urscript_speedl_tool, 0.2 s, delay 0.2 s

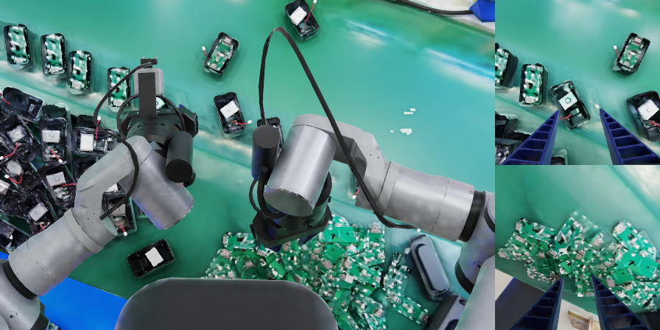R 70 1072 90, -4 97 -23, 95 11 30, 40. L -146 1074 326, -4 77 64, 100 0 6, 57. Camera 1142, 0 98 21, 100 0 0

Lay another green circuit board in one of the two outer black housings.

speedl(in_tool([-0.003, 0.000, 0.002, 0.01, -0.01, 0.01]), a=5) # right
rq_move(156) # right
speedl(in_tool([-0.010, -0.021, -0.011, 0.08, 0.00, -0.07]), a=5) # left
rq_move(113) # left
